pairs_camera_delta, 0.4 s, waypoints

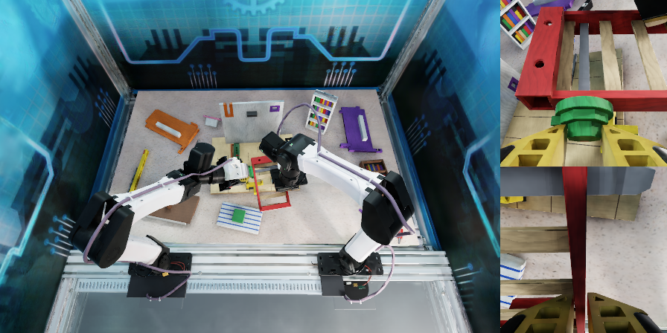R 117 68 894, 3 44 90, 99 -16 5, 6. L -17 22 912, 82 -3 57, 17 97 -19, 21. Camera 942, -2 -48 -88

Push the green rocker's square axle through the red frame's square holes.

R: position x=+0 y=+1 z=+1 rotation rx=-0.3 ry=-0.3 rz=-0.1 grip=+13 | L: position x=+2 y=-1 z=-3 rotation rx=+0.1 ry=+0.7 rz=+0.6 grip=-21
